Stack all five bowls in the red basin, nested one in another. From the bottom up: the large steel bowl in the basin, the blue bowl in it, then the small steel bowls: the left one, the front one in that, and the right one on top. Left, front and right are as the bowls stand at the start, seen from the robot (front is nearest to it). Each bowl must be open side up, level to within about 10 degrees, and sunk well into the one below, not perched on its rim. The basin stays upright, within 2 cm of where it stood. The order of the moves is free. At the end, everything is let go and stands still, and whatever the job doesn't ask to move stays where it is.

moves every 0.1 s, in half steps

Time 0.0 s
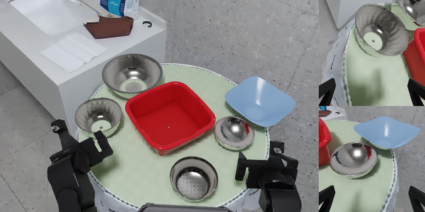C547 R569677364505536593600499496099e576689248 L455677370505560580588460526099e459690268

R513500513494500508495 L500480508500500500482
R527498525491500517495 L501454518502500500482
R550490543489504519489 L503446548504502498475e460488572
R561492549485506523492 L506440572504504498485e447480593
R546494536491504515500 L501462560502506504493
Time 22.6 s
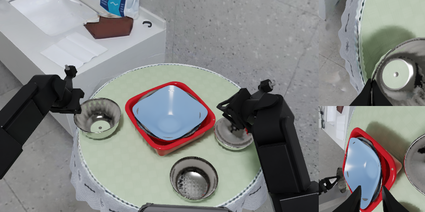C547 R545660390450562560561575473028e589668302 L440685409527592530595479479001e401632321

R524476501506504496500 L506474496
R508490500 L506444498
R506492500 L504418504
R506492500 L504424508508502500499
R508494500e520490501 L505412516510502499499
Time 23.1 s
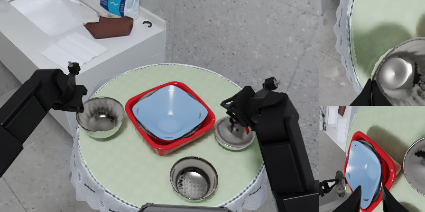C547 R547658390451561562560575473028e590667302 L443680406526593524595479479001e401631322

R506494500e520488501 L509416512508500500499
R506496498 L515418513508500500499
L515426511508502500499e490458509
R496500498 L507444512508500498499e490460507
R496502500 L500454508508502502499
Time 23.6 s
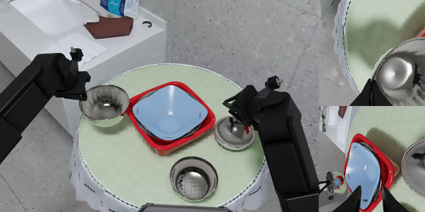C547 R548658390452562562561574473028e592666302 L448668407528593526595478479001e400625324

L498462504
L502462506
L504456508506500502499
L507456510506500500499e494462506
L508458508508502500499e492458506
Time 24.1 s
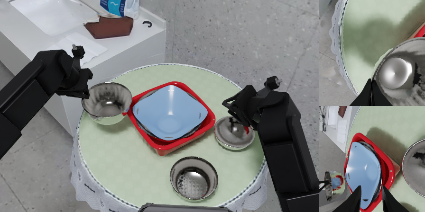C547 R547658390452562562561574474028e592666302 L450666407529593525595476480001e400623325

L498460508508502504499
L490464507506498502499
L492470506
L494472506
L494472506
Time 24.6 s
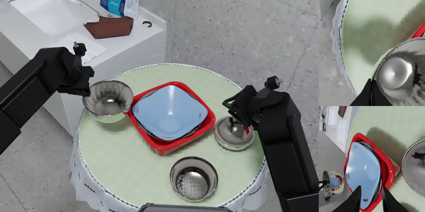C547 R548658390452562562561574474028e592666302 L451664407527593526595478479001e400620326

L494472506
L494472506
L492472506
L492478506
L494490502
hold
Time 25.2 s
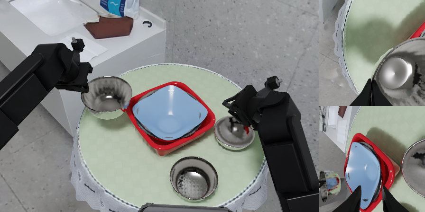C547 R548658390452562562561574474028e593666302 L450661408527592528595479479001e400619326

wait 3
R499508484500494494500 L522492501
R496514468501488486500 L546484502
R494520454503486480500 L572478502
R489528446501484480500 L594480501502508498499
R487530451499484482500 L588488497500508498499
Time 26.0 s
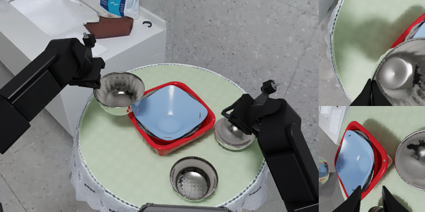C547 R547661383454567558573566481028e599665299 L461657408528592528595477480001e405618330

R492526454501486482500 L578494498e540484530
R491524450503484482500 L576496502e542480530
R489528446501484480500e541484480 L582492502
R491528446499484480500e541478484 L590498499
R491524446501482478500 L588506499500504498499
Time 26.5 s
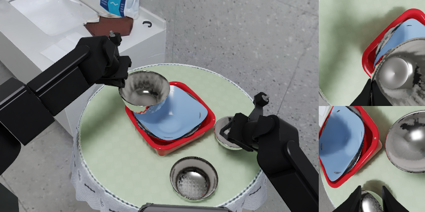C547 R546667372460574554585552491028e607661295 L479656408528592528595477479001e415616336

R487518453503484482500 L580506500
R483524447501480482500 L570524502
R489530444501482480500 L560544503
R491528446499484480500e528478493 L550556499
R487524451499484484500e526476499 L532564496
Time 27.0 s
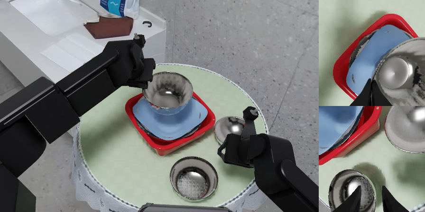C547 R543673360466581549593536504028e613658293 L494659409530590530594476478001e425618340

R490516460501486486500 L514576493
R491504472503490490500 L502572494494498502499
R493502478504490492500 L504556494
R495502482502492494500 L510538495
R497502488502496494500e511482509 L512534493
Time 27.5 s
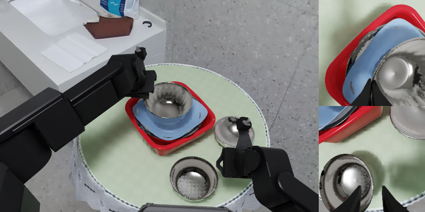C547 R542676354470583547595529511028e616655293 L494669409529591529595476479001e427623340

R495500488502496496500e509480512 L510536493
R495498488502494496500 L508538492
R495502486500496496500 L508538492
R493502486500494496500 L510536493
R495498490502494496500 L510534493
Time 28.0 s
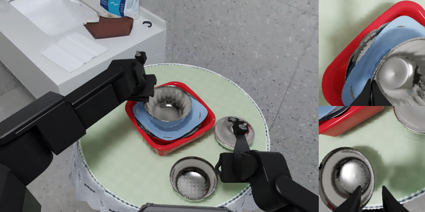C547 R542677352471584545596525514028e617652294 L494673409529591529595476479001e428625339

R500498494 L510532491
R498498496 L508526492
R498496498e504492506 L508522494
R498496498e504492506 L508518494
R498496498 L508518494
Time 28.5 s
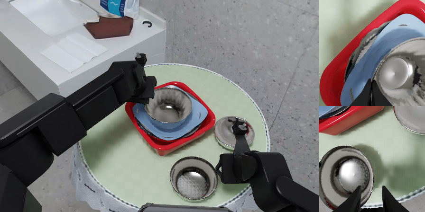C547 R542676351472584546596524515028e618651295 L494674409529591529595476479001e428626339

R496498498 L510518493
R496500498 L508518494
L508516494
L504510496
hold
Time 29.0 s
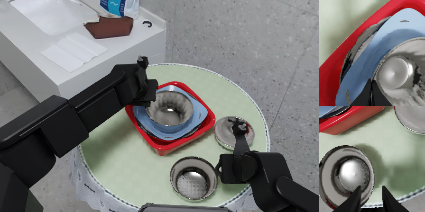C547 R542676351472584546596524516028e617651295 L495677408529592528595476479001e429627339

hold
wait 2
R494524504 L502502498
R491550511 L504504496
R489568513 L504504496
R487574513492502498500 L502504496
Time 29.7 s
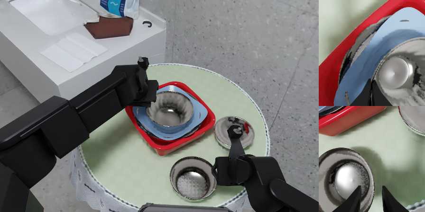C547 R540683354471583548596523517028e616654294 L495677408529592528595477479001e429627339

R489554515 L502498498500502500514
R493542510 L500498498500502500511
R496526502496502500472 L500496498500500500518
R498518498496502500472 L498496500500500500511
R498514496496502500487 L490484497500500500506
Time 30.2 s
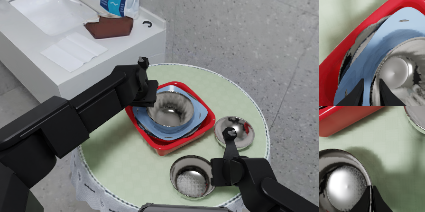C547 R539687356472583548596523517004e614656294 L495677408529592528595476479021e428627339

R498514496 L482470493
R496512496 L470448494
R498512496 L448436497
R498512496 L458444506
R502496498 L466436508506500498506
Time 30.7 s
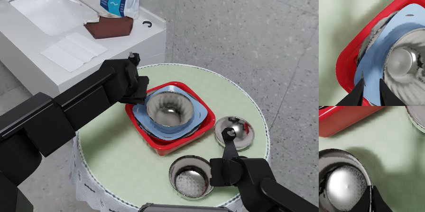C547 R538687356472583548596523516004e613656294 L488671405527593526595478479022e422624337

R502482498 L462432502502500496506
R500472498 L460424504
R498436504 L439412513506496498500
R496404508504496502497 L438406507
R493386528512496503497 L452418505504500498506
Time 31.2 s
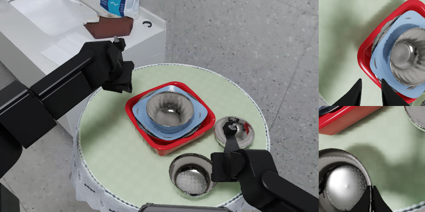C547 R538679355472586542596524514004e613652299 L478657405528593525595477479027e414616336

R494402532512498501497 L464436506506500498506
R495424526510498499497 L478454503e478460493
R491434524510498501497 L482464499e480458495
R489454513506498502497 L476468505
R491462513506498502497e506456530 L488482501
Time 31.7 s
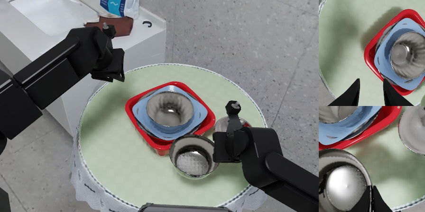C547 R537668360472585544596525514004e613645306 L474649406529592527595476479031e410609334

R491462517506498502497e508450530 L494492498
R501456518508498498497 L496492498
R507466516508500500497 L494492500e494474498
R505470516506500500497 L494492502e494470498
R505468516e509462516 L490490505
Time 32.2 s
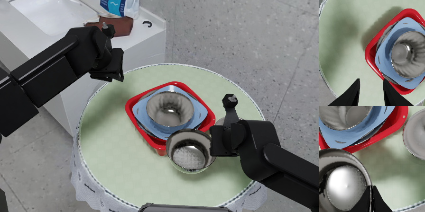C547 R535663361471585544596525516004e612639311 L473648406529592527595477478031e409606334

R505466518e509456520
R509468518508500498497 L502502498
R515480511
R513486509
R513486509
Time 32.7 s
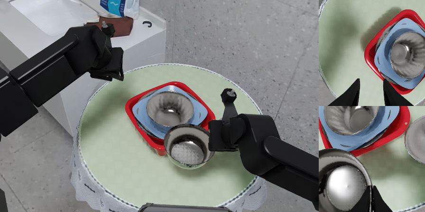C547 R534661363470584545595525516004e612636313 L473648406529592527595476478031e409606334

R512484507
R512484507
R512484507
R508488504
R502492502
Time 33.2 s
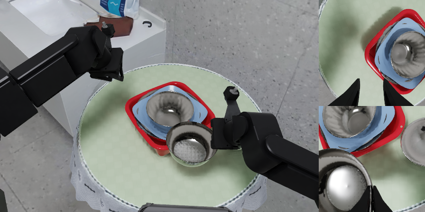C547 R536660364471584546596524516004e613634313 L473648406529592527595476478031e409606334

R502494502
R502496500
hold
hold
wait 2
R491498524500498498497
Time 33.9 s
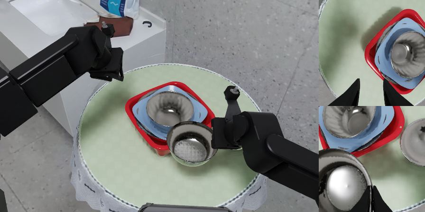C547 R536659364471584546596524517004e613634314 L473648406529592527595476478031e409606334

R485496553502498496497
R482498575502500496497
R472504576500498496497
R476506573
R478506575500500496497
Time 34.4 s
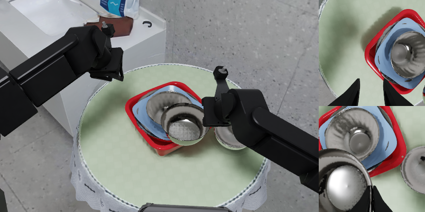C547 R532657380473583548596520520004e607630320 L473648406529592527595476478031e409606334

R476506575500498496497
R476506575498498496497
R485508551
R485512551498502496497
R479518559500498496497
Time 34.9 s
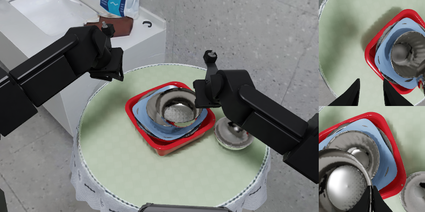C547 R528657396474583549596516523004e600628326 L473648406529592527595476478031e409606334

R472516574500498496497
R482514545
R492534530
R489548523498500498497
R487558519
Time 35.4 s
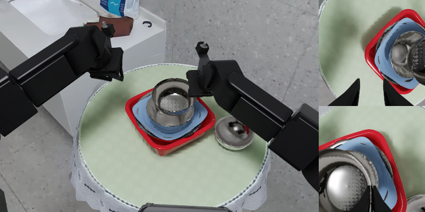C547 R526660407475582551596514525004e593626330 L473648406529592527595476478031e409606334

R485554511
R488548505
R490542499
R488540495
R486540493
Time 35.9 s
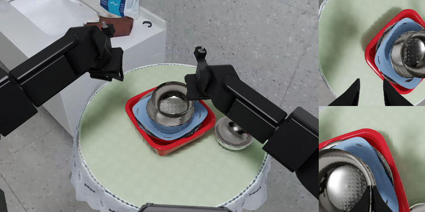C547 R526665409475583551596514524004e591628330 L473648406529592527595476478031e409606334

R485538491
R488536493
R488536493
R488536493
R487530491
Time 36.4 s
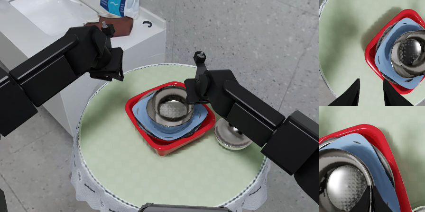C547 R526669409475583550596514524004e591630330 L473648406529592527595476478031e409606334

R485524491
R486520493
R486520493
R486520493
R490516493
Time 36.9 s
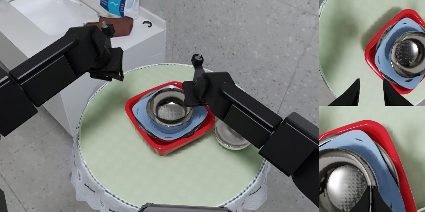C547 R524671408475584549596514524004e590631330 L473648406529592527595476478031e409606334

R496508498
hold
hold
hold
hold
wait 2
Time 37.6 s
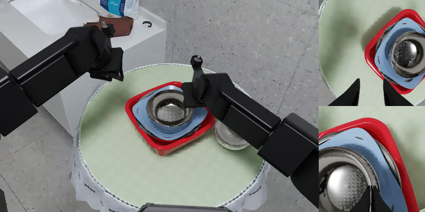C547 R524672408475584548596514524004e589631330 L473648406529592527595476478031e409606334

R498498498500498498514
R494498498500500498506
R492496498502500500510
R492498496
R509484489
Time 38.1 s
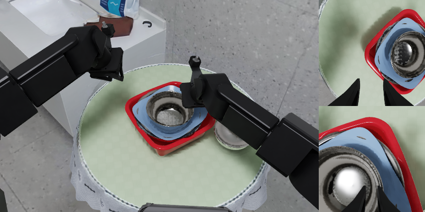C547 R523672407475584548596515524015e590631330 L473648406529592527595476478031e409606334

R523470483500500500500
R549468477496502506506
R579478476493510512506
R579480482495512514500
R569496476491510517505
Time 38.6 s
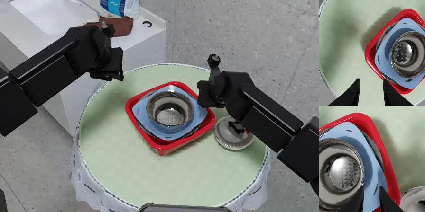C547 R534668402470584545595523519022e600632324 L473648406529592527595476478031e409606334

R567504470487510519505
R575502474489514519500
R583502478489516519500e553526447
R579504474487514521500
R569506476489512519500
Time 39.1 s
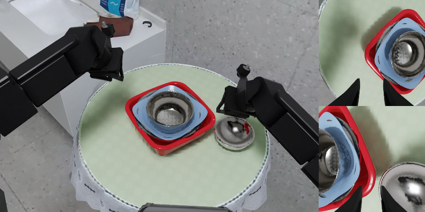C547 R548671396459583538591542506025e610637314 L473648406529592527595476478031e409606334

R577506478489514517506
R579506476487514519506
R579510478489514517500
R577514478489514515500
R569514480491512513500
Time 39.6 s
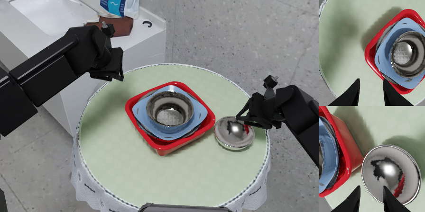C547 R562673390449579533583556493030e618640304 L473648406529592527595476478031e409606334

R563514485493512510500
R557512487492510508500
R544506492494508504500
R540506494496508502500
R536504492496506504500
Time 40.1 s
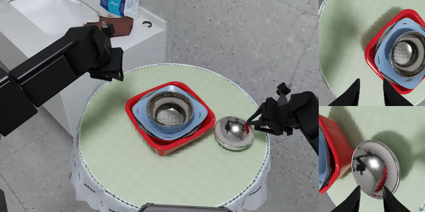C547 R569675387445577532578561487030e621641300 L473648406529592527595476478031e409606334

R538508492496506502500
R538506494498506502500
R534504494498506502500
R534506492496506502500
R534506492496504502500
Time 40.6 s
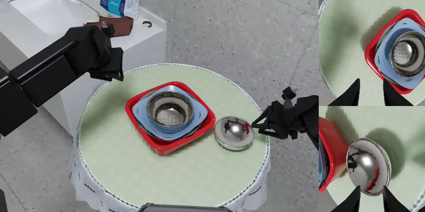C547 R572677386443576531576563485030e622642298 L473648406529592527595476478031e409606334

R530502496
R526500499
R520498499
R518496497
R520496497
R518496497
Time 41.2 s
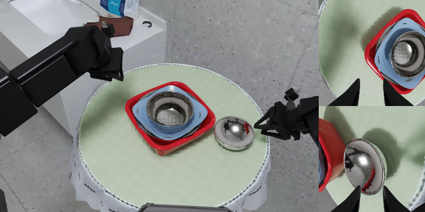C547 R574678386444577531576563483030e623641297 L473648406529592527595476478031e409606334

R514498497
R506500498
R500500500
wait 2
R494524504
R486548509
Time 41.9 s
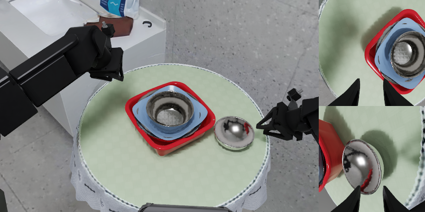C547 R576679386444576532576563484030e623642296 L473648406529592527595476478031e409606334

R477566511
R461564512
R460548510
R472536505
R484522503498500498470
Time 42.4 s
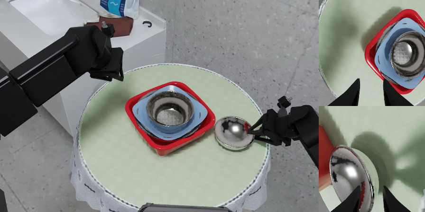C547 R572688389444576532575563482023e619646299 L473648406529592527595476478031e409606334

R484514501498498498470
R482512499500498500485
R484512499
R484512497
R482512497
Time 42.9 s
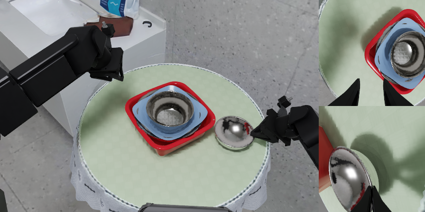C547 R572688389444576533575563483002e619646299 L473648406529592527595476478031e409606334

R492510494
R504508494
R512504493
R520500493
R518482495
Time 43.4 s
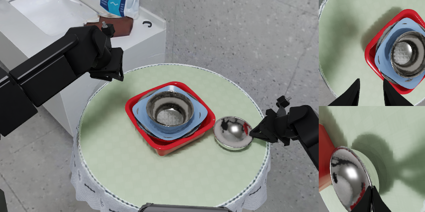C547 R571688389443576532575564483002e619645299 L473648406529592527595476478031e409606334

R518464497
R512428501
R504400506
R483374517510496499498
R467370520510496499499
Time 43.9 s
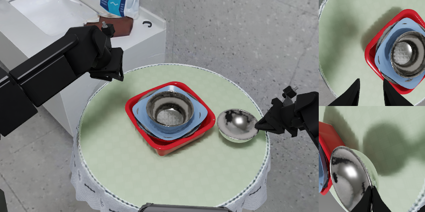C547 R571674388445578530575562479002e621641300 L473648406529592527595476478031e409606334

R459392518510496499499
R455410516508496500499
R466450508504496500499
R474470505506494500499
R492484502
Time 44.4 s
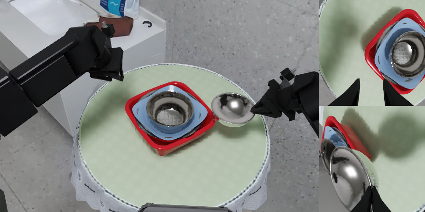C547 R566662390444577531575563480002e620636305 L473648406529592527595476478031e409606334

R494484502
R496484504
R494484504
R496484504
R498490502
R498496500
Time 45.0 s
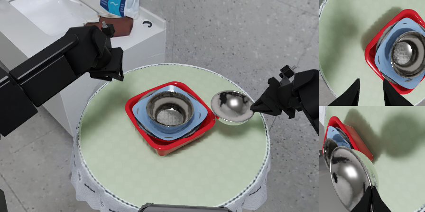C547 R565660390444577531576563481002e620636306 L473648406529592527595476478031e409606334

hold
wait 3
R476500507
R451498513
R423496516502498504499
R417494516502496504499
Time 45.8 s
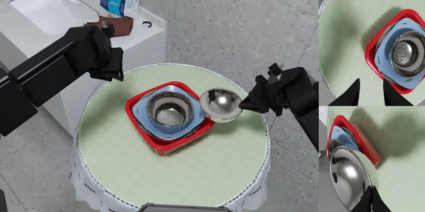C547 R556660392444576531575563481002e615637310 L473648406529592527595476478031e409606334

R427496516
R431494518
R429496520502500502499
R427502520
R457506512
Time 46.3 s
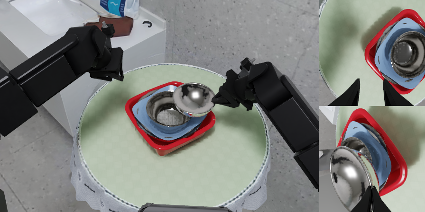C547 R537658396442575532575564484002e604638319 L473648406529592527595476478031e409606334

R459508514498502502499
R451512521
R429514520
R446510509
R476528507498500502499
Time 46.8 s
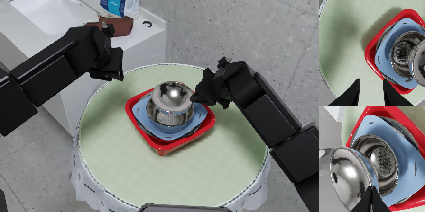C547 R524660398441574531574565485002e594640324 L473648406529592527595476478031e409606334

R497544512
R494554508496504500499
R484552499494502502499
R488538499494502502499
R498534500
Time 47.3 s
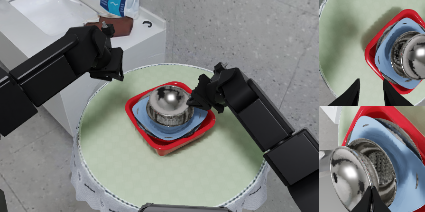C547 R522666401441574533574566485002e592643323 L473648406529592527595476478031e409606334

R502532500
R502536496
R500534496
R500532498
R500530498
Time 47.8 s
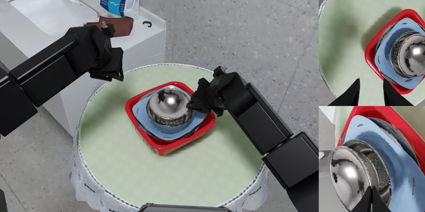C547 R523670401441574533574566485002e591644322 L473648406529592527595476478031e409606334

R500530498
R500524498
R500518496
R500516496
R500514496
R500514496
